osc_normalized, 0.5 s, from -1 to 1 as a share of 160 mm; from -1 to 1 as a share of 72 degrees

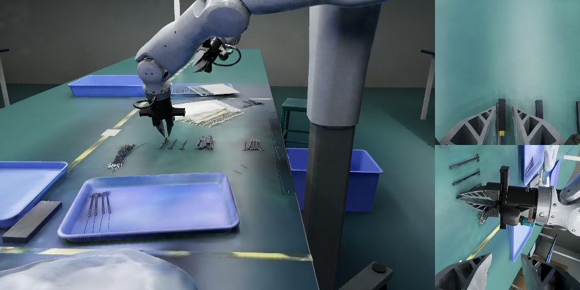R 409 -288 213, 41 82 -41, -1 45 89, 22. L 483 -118 19, -1 -34 -94, -100 0 1, 12. Camera 221 1009 398, 8 -94 -34, -100 -8 -1

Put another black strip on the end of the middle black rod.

[0.000, 0.000, 0.000, 0.000, 0.000, 0.000, 0.46, -0.174, 0.129, 0.406, 0.002, 0.000, 0.228, 0.72]
